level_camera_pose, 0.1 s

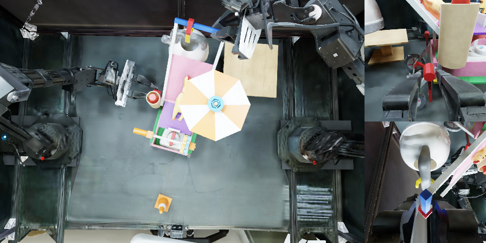R 88 510 259, -67 72 19, -27 0 -96, 15. L -83 730 159, 97 0 -26, -26 0 -97, 17. Camera 855, 2 100 8, 100 -2 0
R522628315433572519473500404015 L479683290597500474474500403017

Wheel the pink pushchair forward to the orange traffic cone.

R522628315433572519473500404014 L480682288596501473473499404016
